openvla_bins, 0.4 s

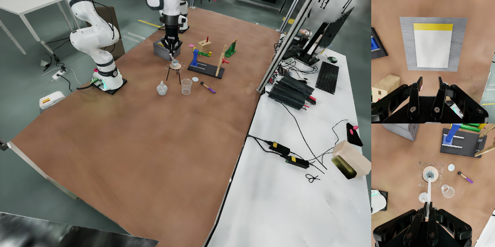R -88 -441 1043, -6 65 76, 97 20 -9, 10. L -107 -784 1435, 3 45 89, -84 -47 26, 50. Camera 876, 7 -58 -81

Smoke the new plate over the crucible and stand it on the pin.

127 128 129 128 128 128 0 128 128 128 128 128 128 144
